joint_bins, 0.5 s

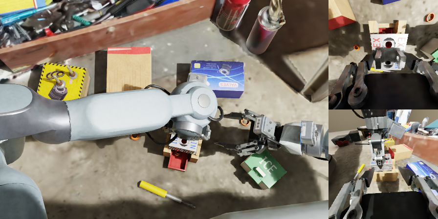R joints -39 30 -54 87 36 29 -17, 309 -101 155, 31 85 -42, 94 -34 0, 70. L joints 5 -71 75 -90 -135 24 -65, 316 -16 109, 0 0 -100, -32 -95 0, 72. Camera 110 67 1177, 26 -3 -97, -13 -99 0

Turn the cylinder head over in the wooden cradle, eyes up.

128 128 128 128 128 128 128 175 126 126 134 130 127 126 133 79
